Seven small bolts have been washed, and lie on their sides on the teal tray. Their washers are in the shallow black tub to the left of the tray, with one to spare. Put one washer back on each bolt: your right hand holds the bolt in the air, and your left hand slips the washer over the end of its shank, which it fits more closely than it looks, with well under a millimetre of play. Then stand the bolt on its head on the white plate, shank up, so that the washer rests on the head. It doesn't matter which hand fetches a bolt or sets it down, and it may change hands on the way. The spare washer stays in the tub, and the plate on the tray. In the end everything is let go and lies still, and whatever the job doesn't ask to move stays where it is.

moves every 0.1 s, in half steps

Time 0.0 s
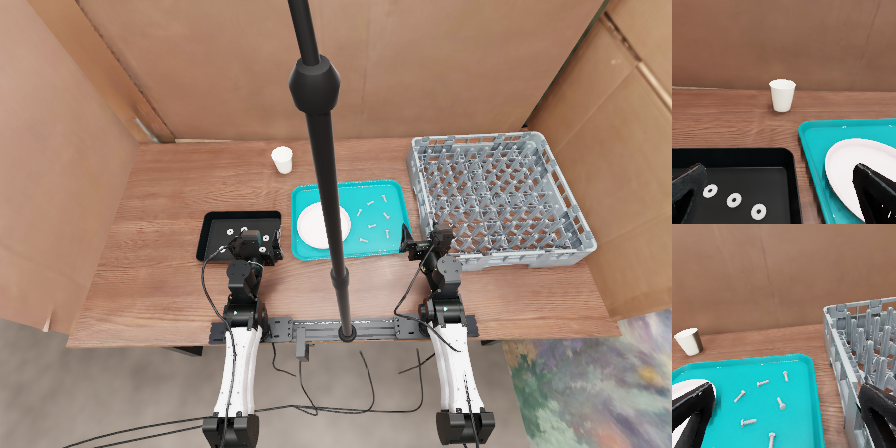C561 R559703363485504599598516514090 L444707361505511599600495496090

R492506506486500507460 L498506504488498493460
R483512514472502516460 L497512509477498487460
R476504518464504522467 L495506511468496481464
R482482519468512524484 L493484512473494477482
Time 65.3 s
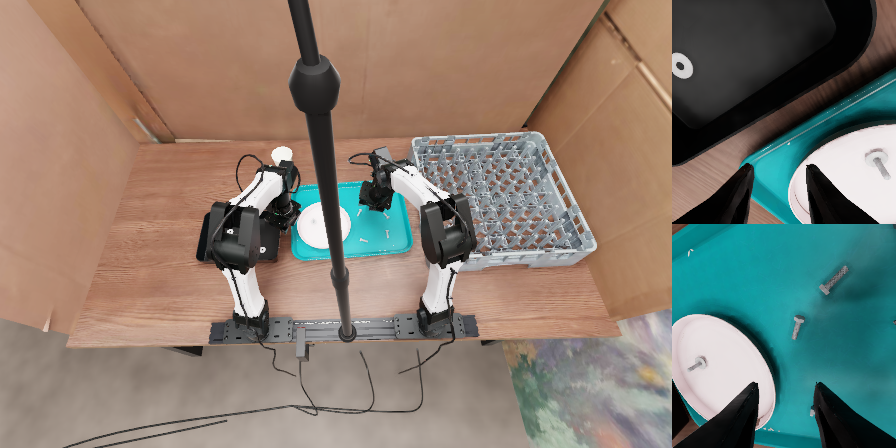C561 R522727393469594516592534479033 L457732374499600492555507583031

R514512517486532486500 L435474471512508499500
R514512517484534484500 L431476472512510499500
R511512517486530486500 L435478471510508501500
R512512518484532484500 L435488471510510501500
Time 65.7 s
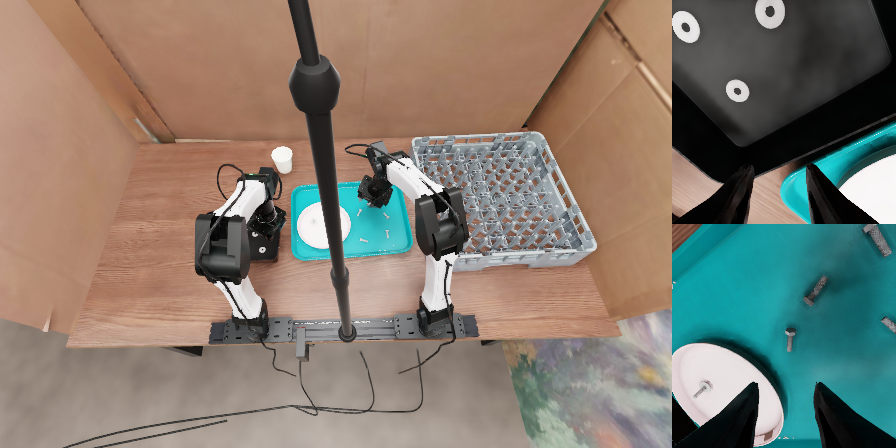C561 R524728396475596511589527462033 L447731368500600493557506582031

R511514517483534482500 L434498470510510501500
R510512518489530483500 L441500473510510501500
R511514519488534482500 L456520481510508501500
R511514517484538480500 L470540491510508501500
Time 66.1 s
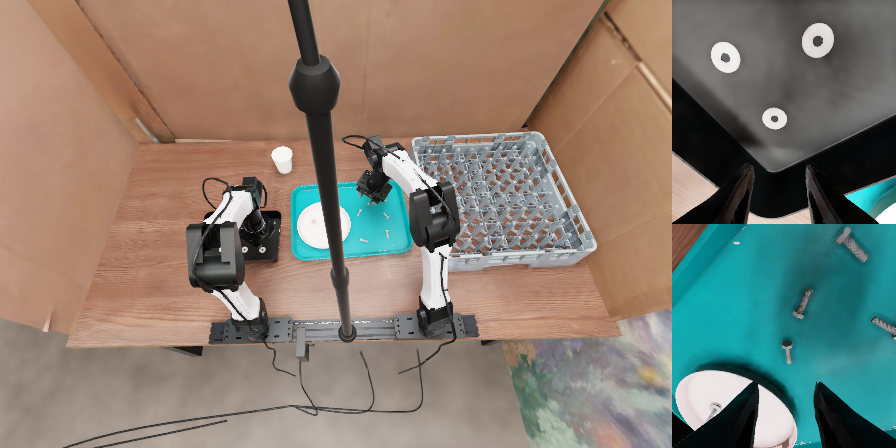C561 R524729401482598507582519446033 L438736363500600495559504581031

R507512514489530481500 L480532492506506501500
R508514516489532481500 L487532495
R510512518487536477500 L492540503
R510514525488542475500 L493530500
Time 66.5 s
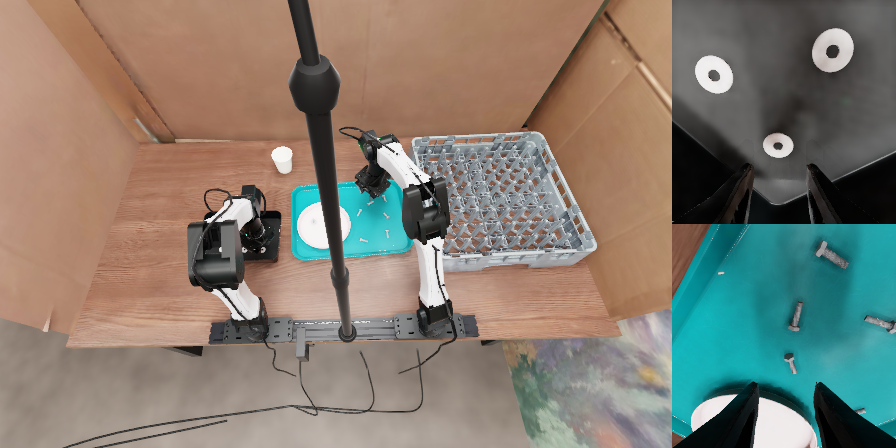C561 R525729405490599502572509431033 L437744362499600497560503580031

R511518527487544473500 L495514496
R508532516493534478500 L493498504
R507544510499524484500 L494496506
R507536496498512487500 L493496504
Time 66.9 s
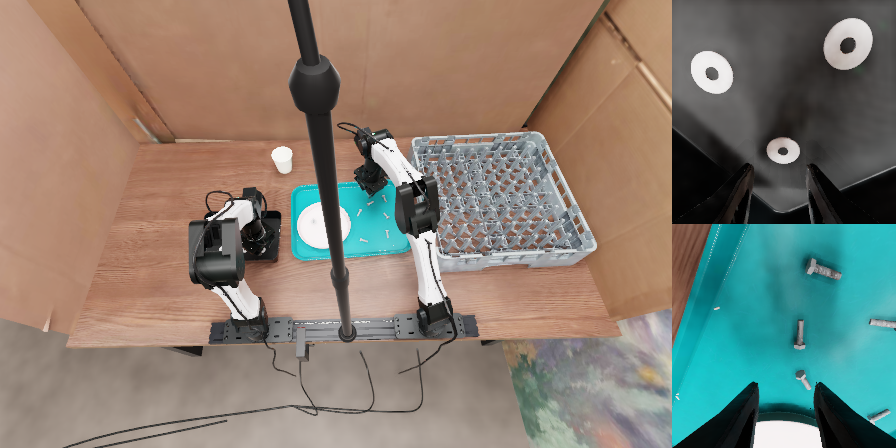C561 R526732409495600499559502419033 L437745362500600496561504580031

R507540488497506488500 L493494504
R508550483494504487500 L493496504
R508552480492504488500 L493494504
R508544480492502488500 L493496504
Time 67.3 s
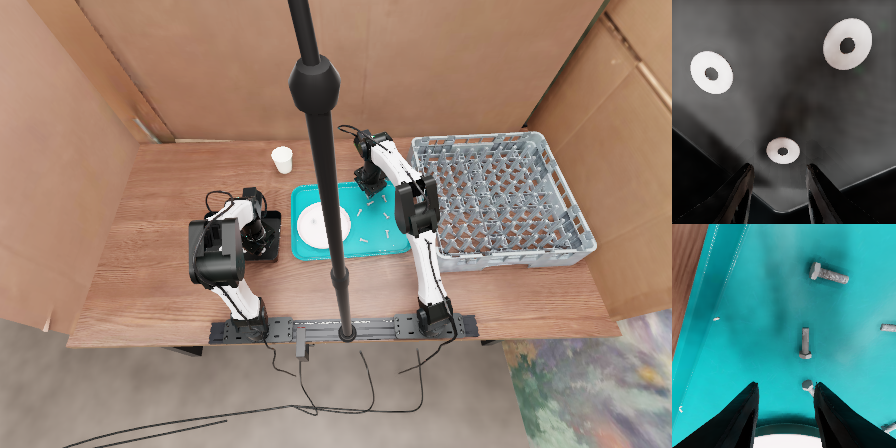C561 R525735410495600500556503417033 L437745362500600496561504579031

R508542480492500488500 L493494504
R508542480494500487500 L493496504
R508544480492500488500 L493494504
R508546480492500488500 L493494504
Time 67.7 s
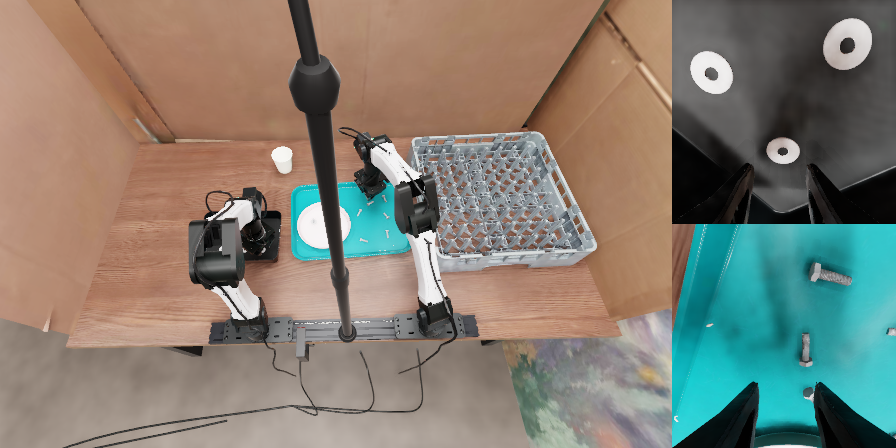C561 R526738410496600500555503416033 L437745362500600496561504579031

R508542480492500488500 L493496504
R509538477492500488500 L493496504
R510532479492498488500 L493494504
R508528480495498489500 L493496504
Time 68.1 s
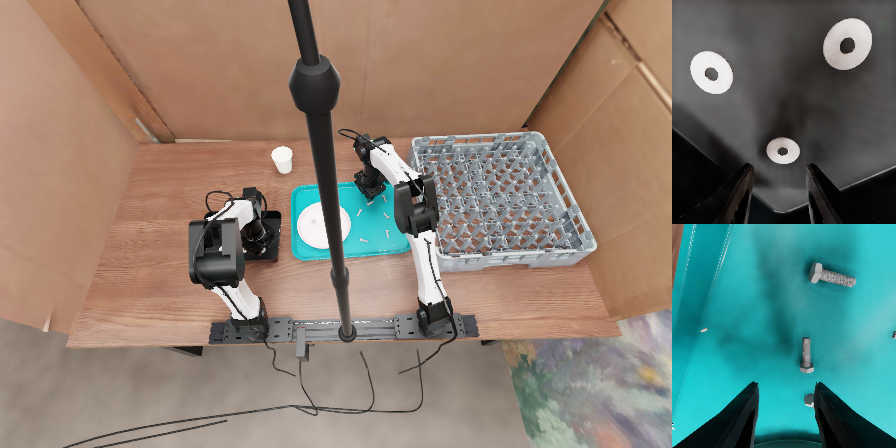C561 R526740410496600500554502416033 L437745362500600496561504579031

R508526480495498489500 L493496504
R508526480494498487500 L493494504
R508522480495498489500 L493494504
R508520483495498489500 L493494504
R507522481495496489500 L493494504
